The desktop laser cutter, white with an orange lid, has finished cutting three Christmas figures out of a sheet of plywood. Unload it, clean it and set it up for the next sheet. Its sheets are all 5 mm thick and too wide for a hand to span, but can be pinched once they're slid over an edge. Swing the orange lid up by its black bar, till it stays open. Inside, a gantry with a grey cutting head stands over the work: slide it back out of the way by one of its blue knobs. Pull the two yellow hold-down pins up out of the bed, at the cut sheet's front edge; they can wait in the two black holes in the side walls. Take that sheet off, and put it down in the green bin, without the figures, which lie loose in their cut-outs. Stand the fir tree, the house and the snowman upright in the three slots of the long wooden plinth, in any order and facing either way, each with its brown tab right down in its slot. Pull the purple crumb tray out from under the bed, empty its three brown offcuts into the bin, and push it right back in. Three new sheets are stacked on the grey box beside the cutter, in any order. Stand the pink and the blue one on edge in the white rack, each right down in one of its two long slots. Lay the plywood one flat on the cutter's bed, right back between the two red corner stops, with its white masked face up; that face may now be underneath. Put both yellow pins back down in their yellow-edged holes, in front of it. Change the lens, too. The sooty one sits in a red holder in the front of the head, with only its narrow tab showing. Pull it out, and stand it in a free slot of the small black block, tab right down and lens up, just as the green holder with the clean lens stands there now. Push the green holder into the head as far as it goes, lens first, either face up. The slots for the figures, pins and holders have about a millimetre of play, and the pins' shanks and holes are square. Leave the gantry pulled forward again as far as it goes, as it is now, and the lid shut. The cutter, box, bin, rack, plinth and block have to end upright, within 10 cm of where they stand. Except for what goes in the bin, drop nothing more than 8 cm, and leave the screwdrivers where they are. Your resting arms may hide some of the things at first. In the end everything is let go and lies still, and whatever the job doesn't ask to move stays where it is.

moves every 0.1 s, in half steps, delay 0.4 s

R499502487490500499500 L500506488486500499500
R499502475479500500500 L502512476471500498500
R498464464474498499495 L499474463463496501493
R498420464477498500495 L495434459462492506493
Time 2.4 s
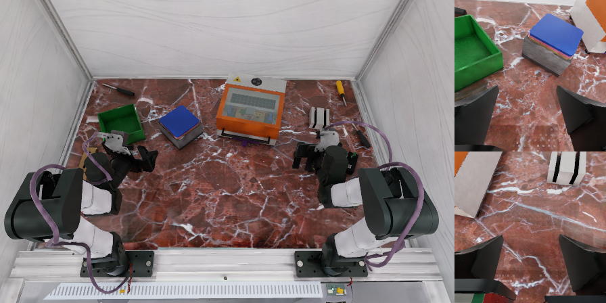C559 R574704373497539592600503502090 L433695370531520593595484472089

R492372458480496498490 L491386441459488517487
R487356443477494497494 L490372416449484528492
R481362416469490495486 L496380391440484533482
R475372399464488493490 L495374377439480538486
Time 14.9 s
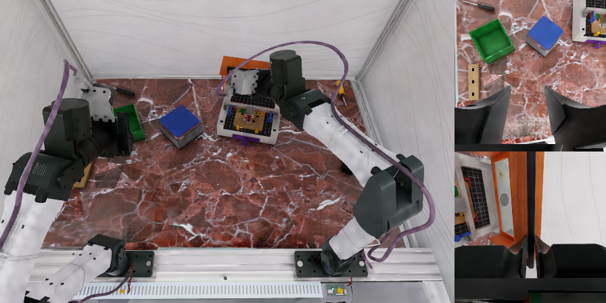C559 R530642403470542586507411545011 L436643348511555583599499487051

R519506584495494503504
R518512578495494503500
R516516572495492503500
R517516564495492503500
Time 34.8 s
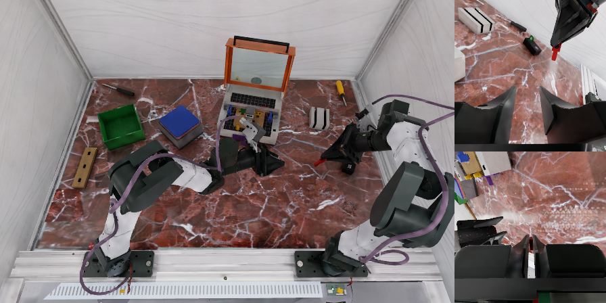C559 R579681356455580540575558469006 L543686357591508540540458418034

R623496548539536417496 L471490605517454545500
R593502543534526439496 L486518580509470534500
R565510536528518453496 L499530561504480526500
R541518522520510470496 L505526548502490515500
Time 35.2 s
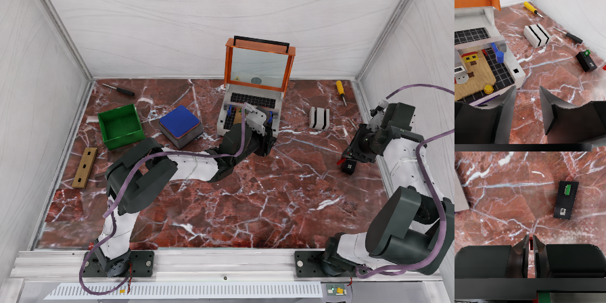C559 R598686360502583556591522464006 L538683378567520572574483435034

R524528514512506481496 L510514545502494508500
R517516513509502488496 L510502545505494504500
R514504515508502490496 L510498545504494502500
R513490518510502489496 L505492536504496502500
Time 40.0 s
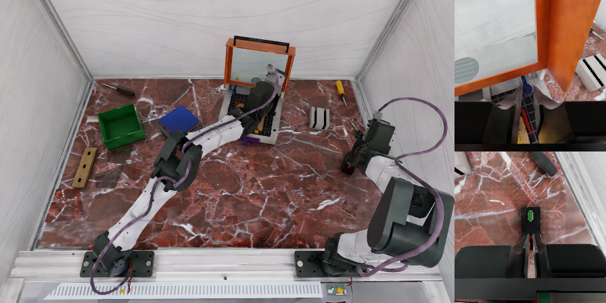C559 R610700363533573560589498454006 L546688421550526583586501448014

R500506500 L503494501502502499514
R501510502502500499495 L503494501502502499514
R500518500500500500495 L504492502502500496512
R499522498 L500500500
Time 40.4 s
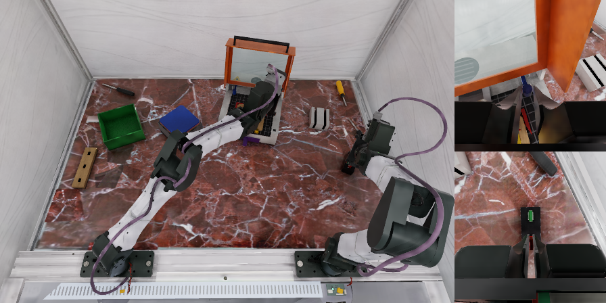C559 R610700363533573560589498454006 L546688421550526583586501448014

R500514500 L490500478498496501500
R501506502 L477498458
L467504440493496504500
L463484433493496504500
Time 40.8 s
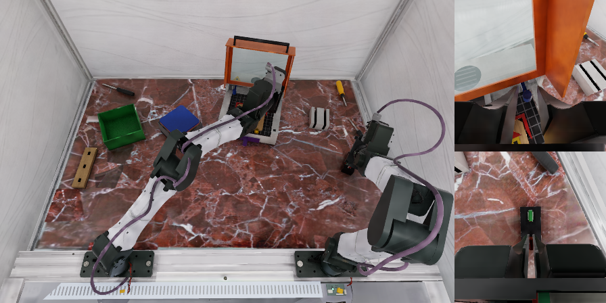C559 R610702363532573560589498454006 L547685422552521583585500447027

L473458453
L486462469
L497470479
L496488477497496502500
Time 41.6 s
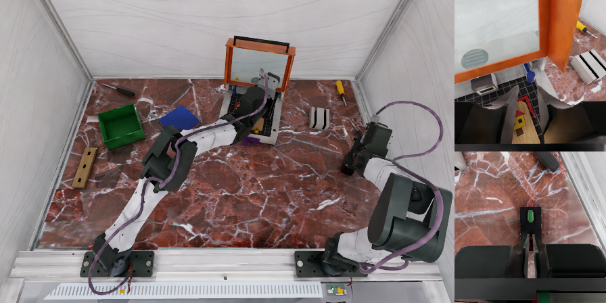C559 R610703363532573560589498454006 L541686416552522582584500446027

L495498491495496503500
L492510498495498503500
L492520502495498503500
L495520503
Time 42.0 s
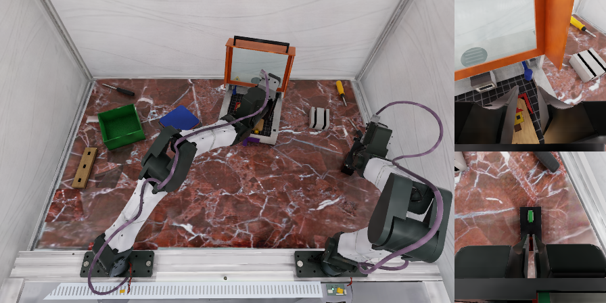C559 R610703363533573560589498454006 L541685414552522582584501447027

L495514503
L498510504
L498508504
L499508503
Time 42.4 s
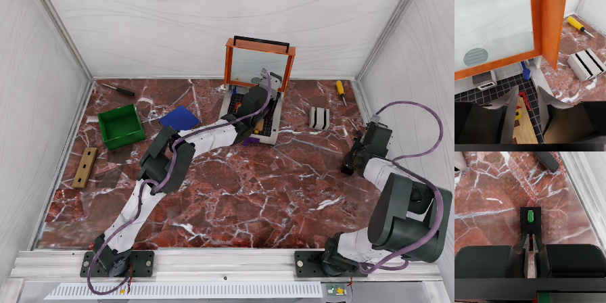C559 R610703363533573560589498454006 L541683412551524583585501447027

L501508502
L503508501
L503508501
L503508501
L503508501
L503506501
L503506501
L503506501
L501506502
R499500498498500501521 L501506502
R499500498498500501521 L501506502
R499500498498500501519
R500490504
R502468508510500497500 L502494499
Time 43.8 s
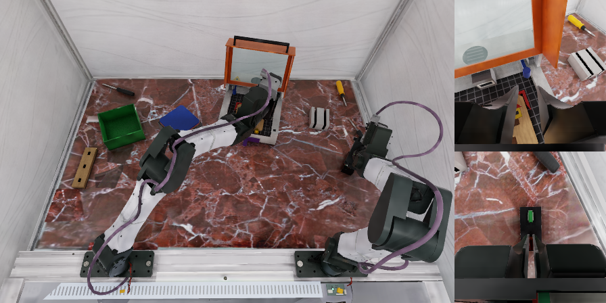C559 R610703363533573560589498454007 L541684412551524583585501447027

R504454511513500495500 L502494499
R506430515521500492500 L502492499
R507410519529500490500 L500494500
R507414519529500490500 L500494500
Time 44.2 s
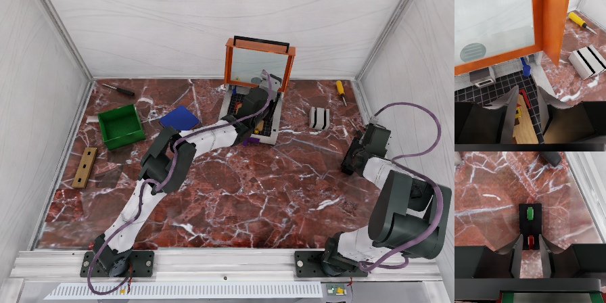C559 R610705362532575558589498454026 L541685412551525582585501447027

R506424518524500490500 L500494500
R504454511515500494500 L500496500
R502474508508500498500
R509486520500498500500
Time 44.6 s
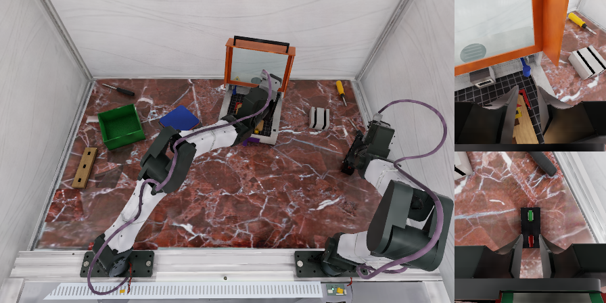C559 R610698363534569564589499454026 L541685412551525582585501447027

R516494535493498504500
R528498556491500505506
R533496571494500506506
R530504559503500501505
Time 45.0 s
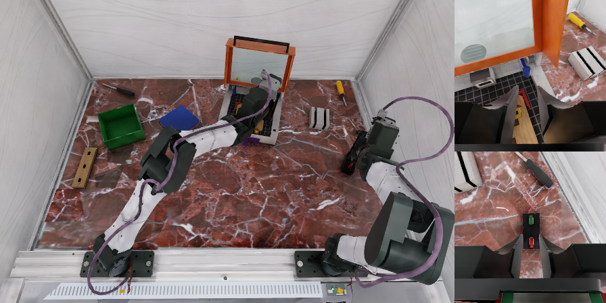C559 R611693364535565567589499454026 L541685412551525583585501447027

R523514542508500498500
R511524523508498498500
R508528518508498498500
R507520512506498499500
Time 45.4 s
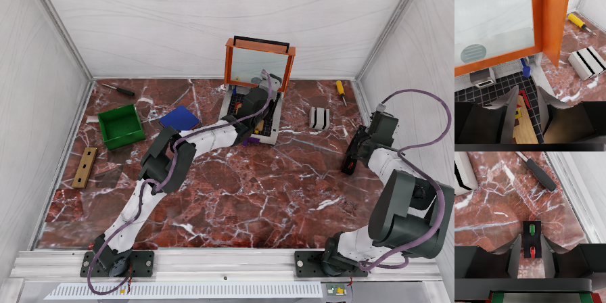C559 R613697369533572562589499454031 L541685412551525583585501447027

R508504514508500498500
R510488517511500496500
R510484517511500496500
R509486516510500497500
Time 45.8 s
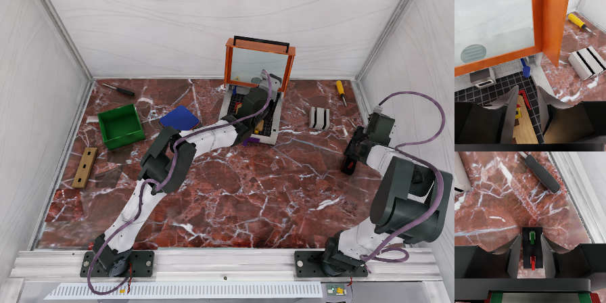C559 R614704371532574560589499454032 L541685412551525583585501447027

R508486514508500498500
R508488514508500498500
R504490511505498497500
R502492508
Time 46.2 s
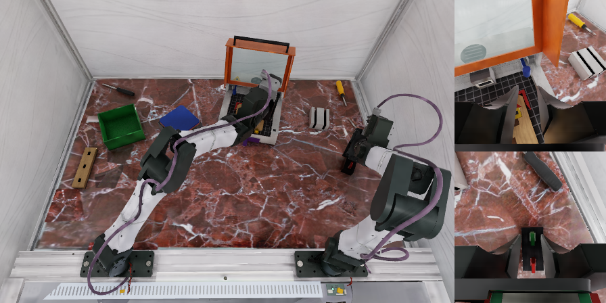C559 R614705371532573560589499454032 L541685412551525583585501447027

R500496504
hold
hold
hold
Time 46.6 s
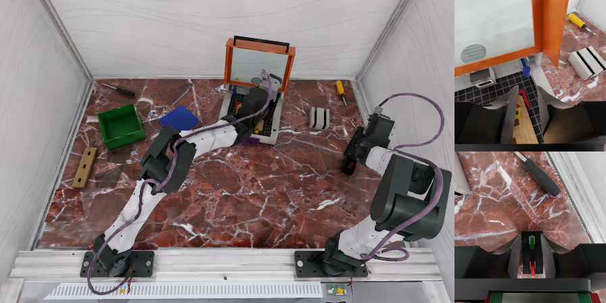C559 R615704372533571562589500454032 L541685412551525583585501447027

R500498500500500500468 L507478489498508489500
R500498500500500500468 L514460480500516479500
R500498500500500500480 L522430447498530464505
R500498500500500500495 L529390423497540448505
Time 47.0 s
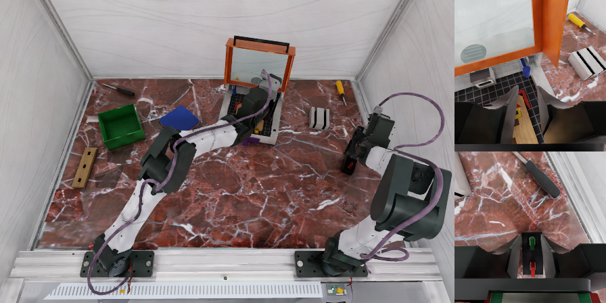C559 R615703373533571563589500454032 L541685412551525583585501447027

R500498500500500500495 L535362382498554437507
R500498500500500500495 L543348352497562428500
R499484503504500500495 L543372324495570429505
R500468504508500498495 L543400308493574432500
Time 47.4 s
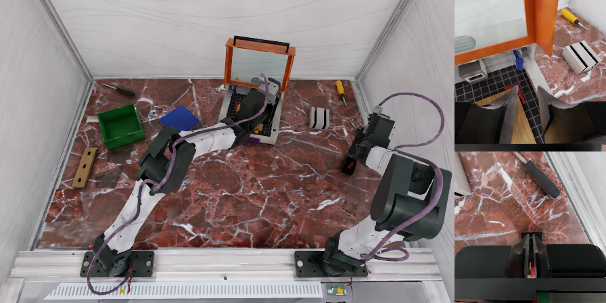C559 R615703373533571563589499455006 L542687409555526579582497443028

R501452506514500496495 L544430298489576442500
R503434510518500494495 L545446295488578447500
R504430511519500493495 L537454323487572454505
R504434511519502493495 L526458350488568460500
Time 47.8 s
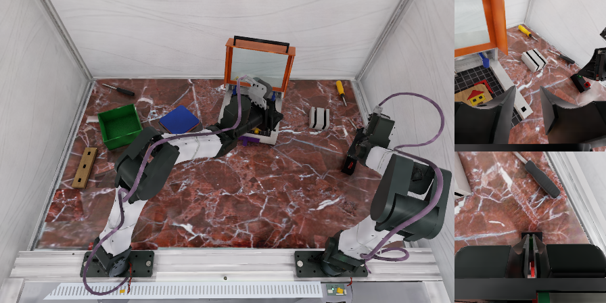C559 R615703373533571563589499455006 L544672389579508560560471425036

R501456506512500497495 L531466398490554471500
R496478500505500501495 L541484432491542480500
R476490486495494515495 L552500462492526491500
R457494474487490529495 L559504482495516496500
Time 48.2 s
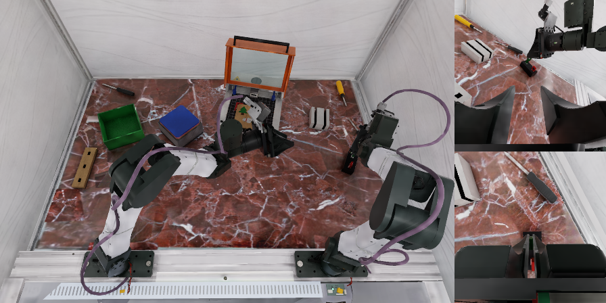C559 R615697373534566567589500455006 L550670362595493531525455414039

R425476458478484550495 L545500490497508499500
R403454450475480568495 L529498494
R381428443472478586495 L518510499495504503500
R365416431467478603495 L513518499493502504500
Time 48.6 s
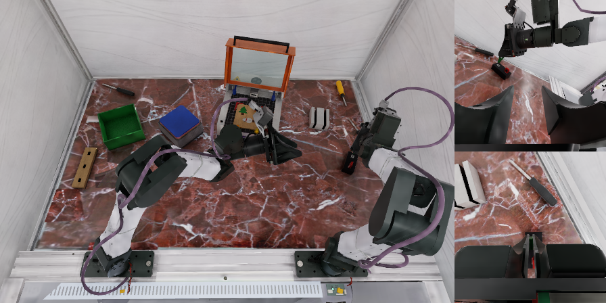C559 R614694373532566568590502457006 L554666353598483514504451413041

R358414428464482612495 L514518501493502504500
R355414427461486616495 L514518501493502504500
R366428433462490613495 L513518499494502506500
R375434437462494608495 L510516497496502505500
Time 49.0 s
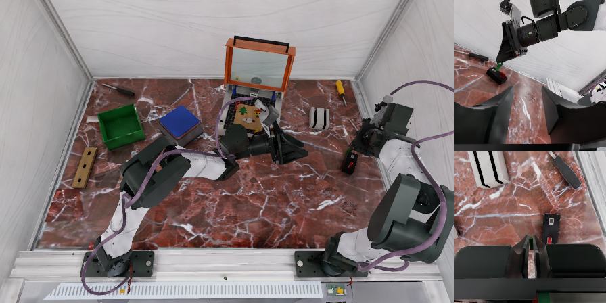C559 R604686369506576564591523465006 L557664352597481512502452412041

R396442445467498594495 L505510497
R414442456472502579495
R435454468479502559495
R453464479484502544495
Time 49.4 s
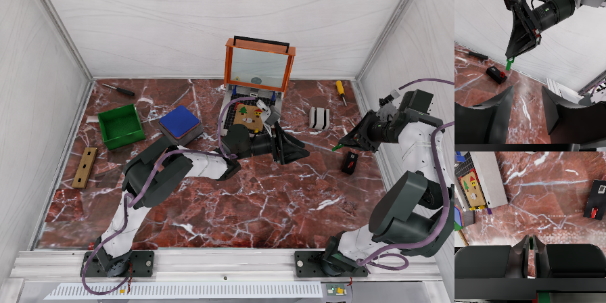C559 R589674364466577555575557466006 L558665352598482512502451413041

R469474486488502530495
R479480492491502524495
R484482493492502518495
R487484494493502516495
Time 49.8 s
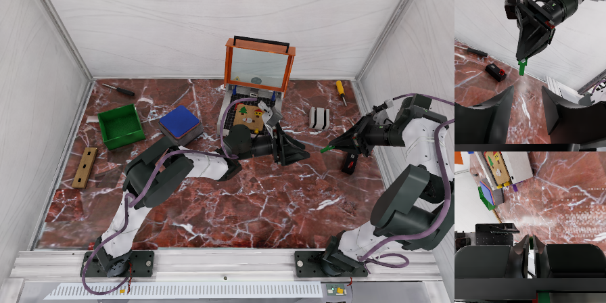C559 R579669358443568547555573460006 L559667352598483512502450414041

R487486494492502514495
R490488494494502513495
R493492495496502509495
R495494496
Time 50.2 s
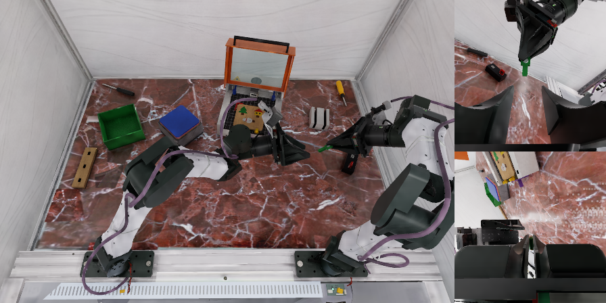C559 R577667358440565546550576459006 L559667352598483512502450414041

hold
hold
hold
hold
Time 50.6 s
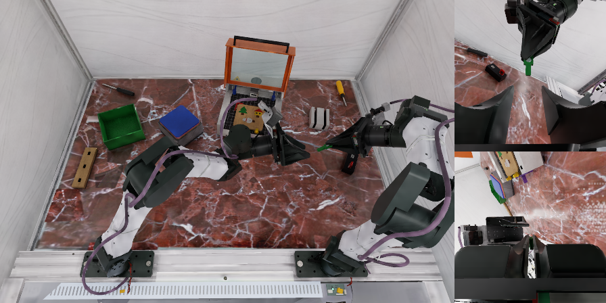C559 R576666357436563545546577456006 L559667352598483512502450414041

L513496502
L525496504
L538494506501502502500
L545500501
L546504499498504504500
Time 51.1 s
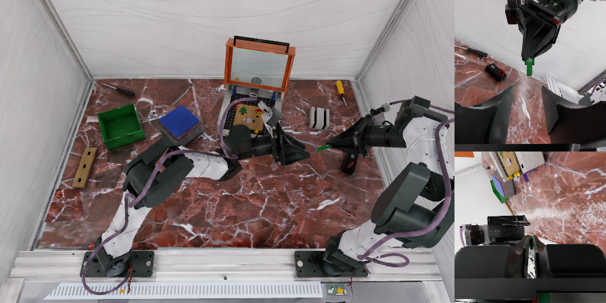C559 R575665357436562544545578455006 L559666352598483512502450413041

L543504498499502503500
L528512497
L515516498499500505500
L506516499497498506500
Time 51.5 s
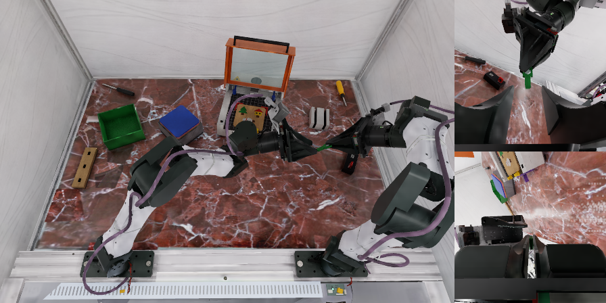C559 R575665357436562544545578455006 L564663353598480510499452412041

L504512500
L504512500
L503510501
L503508501
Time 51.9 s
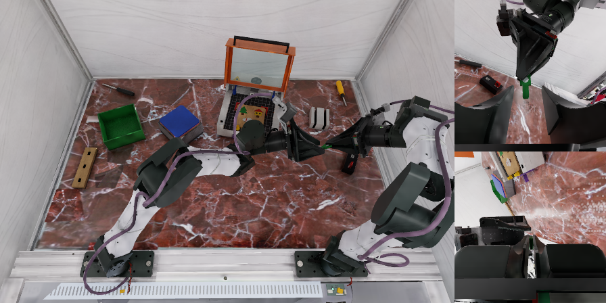C559 R575665357436562544545578455006 L568662353598480508497452412041

L503504501
hold
hold
hold
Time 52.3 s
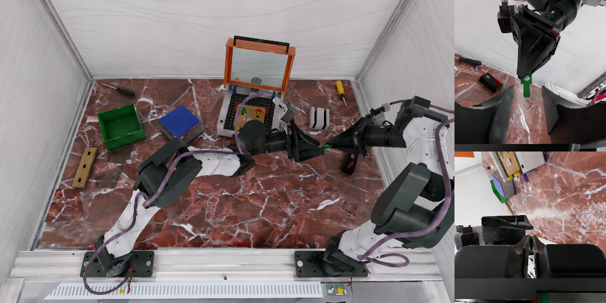C559 R575665357436562545545578456006 L569663353598481508498451413041

L498498504
hold
hold
hold
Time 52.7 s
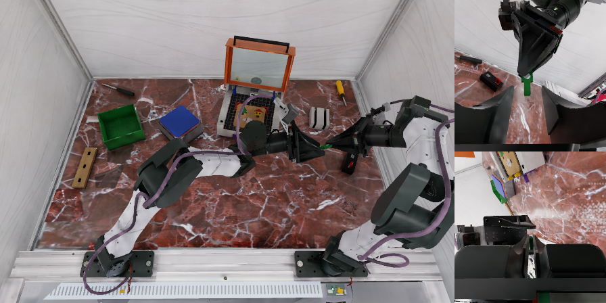C559 R575665357436562545545578456006 L569664352598482509499451413041

L498498501502500499460
L498498501502502499460
L498498501502502499472
L498498501502500499492
L500498500502500499492
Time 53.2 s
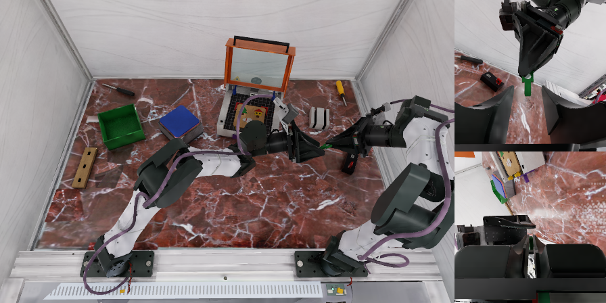C559 R575665357436562545545578456006 L569664353598482509500451413035

L500498500502500499492
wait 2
R500502500497500499525
R500502500497500499525
R499502494497498499522 L500494500
R497502490496496500500 L499492498501502497492
R508488479497496502500 L478498506501496497492
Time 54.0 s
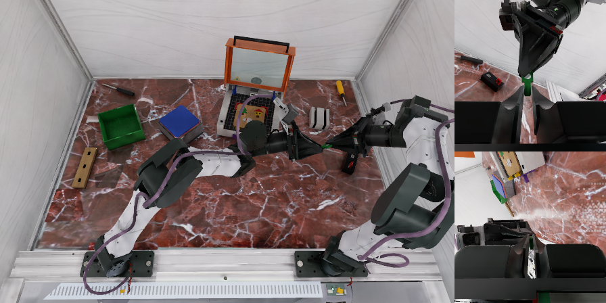C559 R575665357436562545545578456007 L569664353598482509500451413009

R519472466495496503500 L457504514502490499492
R536462470498498501500 L436520533499468510492
R545454483502502499500 L420526556496444521492
R530468492 L402506602499422531492
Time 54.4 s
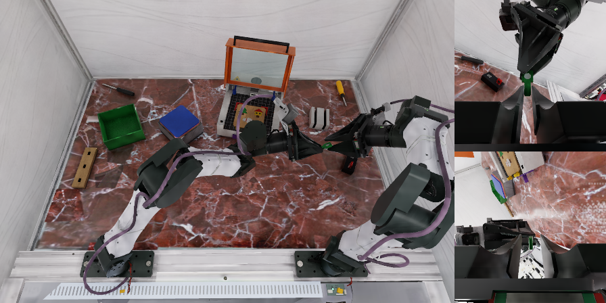C559 R576665357436563545545578456030 L569664353598483509500452412009

R513484495 L391498634504410539492
R502494496496496505500 L375510659504406546492
R502494499 L362538671500404556492
R504494502 L355564671496404560492
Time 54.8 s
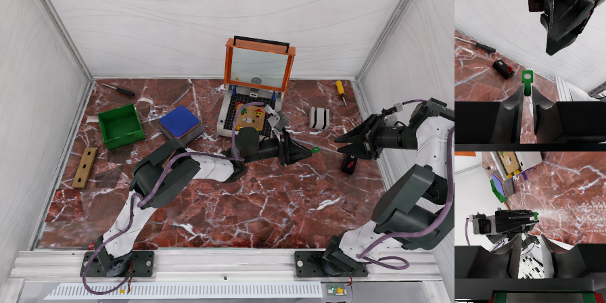C559 R581661353438563546546577456030 L562672355597490522514451414009

R501494502 L356568666495406563492
R501494502 L368550654500410560492
R501496502 L376550645501414557492
L400584610497426558492
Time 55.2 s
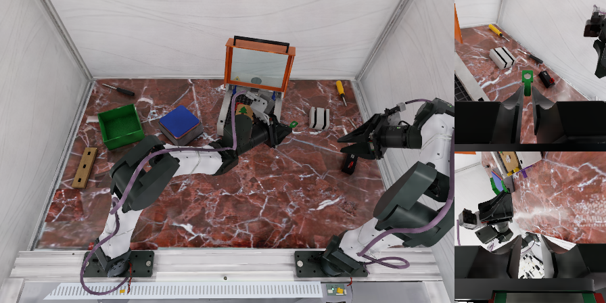C559 R582660352436563544546577455030 L550669374584501555550459424009

L419612580492436558492
L445606560490454546492
L466582557490468534492
L481544555495482519492
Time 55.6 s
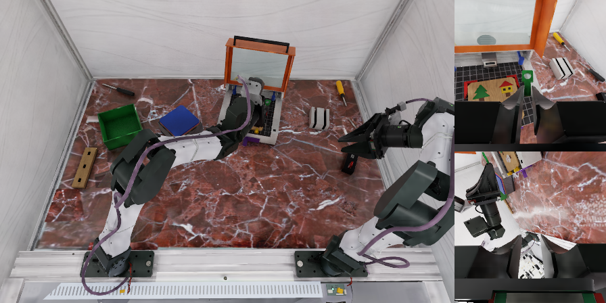C559 R582660353436563544546577456030 L534673398552515584585477452009

L490516554498488508492
L483508538498492504492
L481508523498492504492
L481514507496494505492
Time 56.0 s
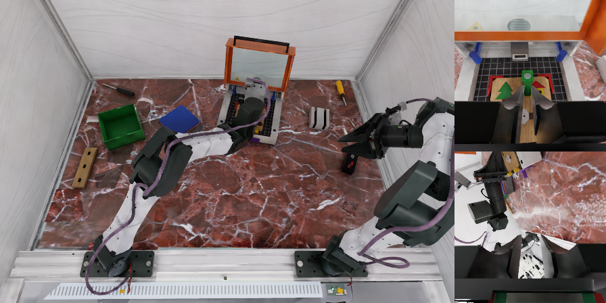C559 R582660353436563544546577456030 L527688410525526593597498475009

L487516501496496505492
L488514500495496503492
L488516500495496503492
L489514502495496503492
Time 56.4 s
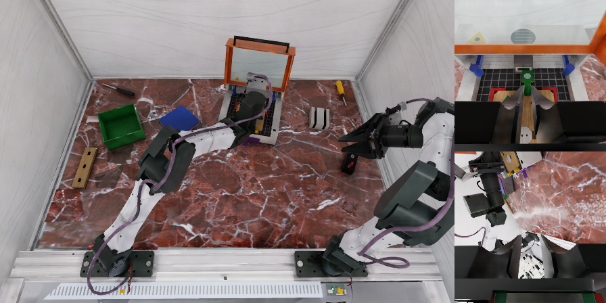C559 R582659353436563544546577456030 L527688416522525594597499477009

L491510501
L492508502
L495504503
L498500504
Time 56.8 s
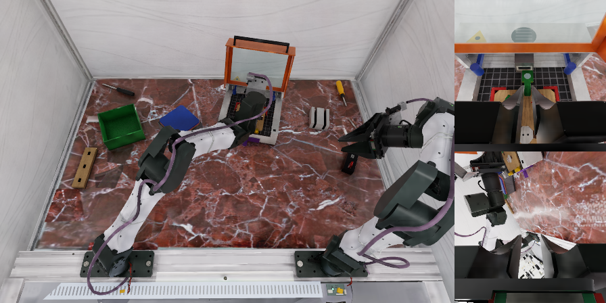C559 R582659353436563544545577456030 L527689416522526594597500478009

hold
hold
L503496501
L503494501
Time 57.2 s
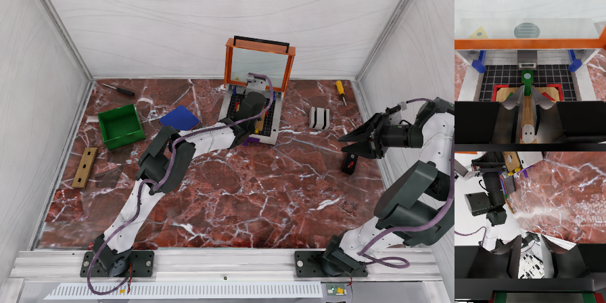C559 R582659353436563544545577456030 L525690416520528594598501479009

L503496501
L503496501
L503496501
hold
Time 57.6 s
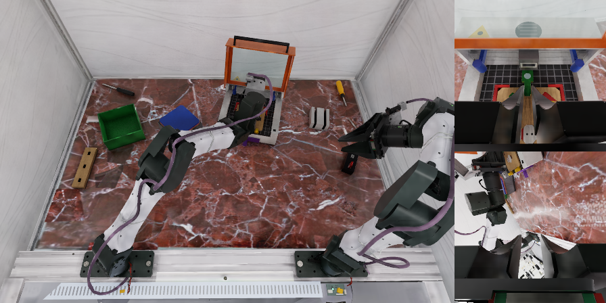C559 R582659353436563544545577456030 L525690416520528594598501479009

hold
hold
hold
L503498501
